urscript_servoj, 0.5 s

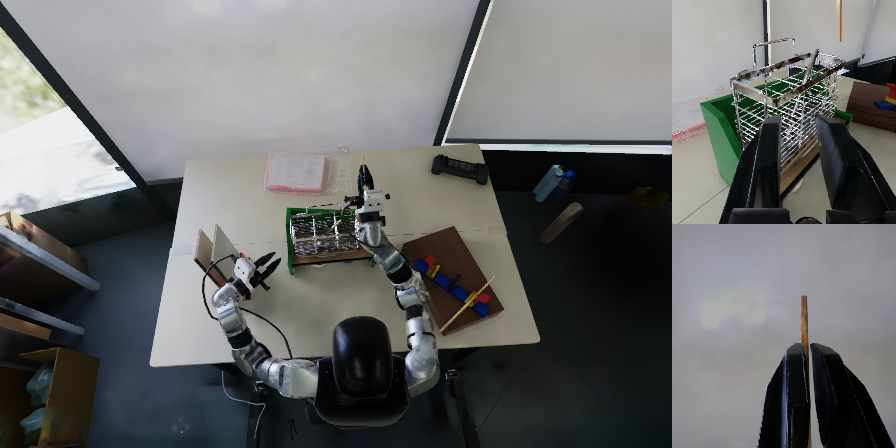R joints -84 -17 18 16 39 21 -33, 456 -26 450, 89 9 45, 13 -99 -7, 4. L joints -25 44 37 -7 -28 47 -72, 317 215 248, 68 -73 -1, -73 -68 2, 21. Camera -99 42 1175, 49 0 -87, -3 -100 -2
servoj([-1.4606, -0.2980, 0.3130, 0.2816, 0.6722, 0.3684, -0.5705]) # right
rq_move(242) # right
servoj([-0.4430, 0.7723, 0.6524, -0.1180, -0.4946, 0.8240, -1.2537]) # left
rq_move(190) # left

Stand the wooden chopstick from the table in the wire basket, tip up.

servoj([-1.4884, -0.2733, 0.3360, 0.3668, 0.6149, 0.2687, -0.5381]) # right
rq_move(255) # right
servoj([-0.4430, 0.7750, 0.6507, -0.1180, -0.4963, 0.8228, -1.2524]) # left
rq_move(188) # left
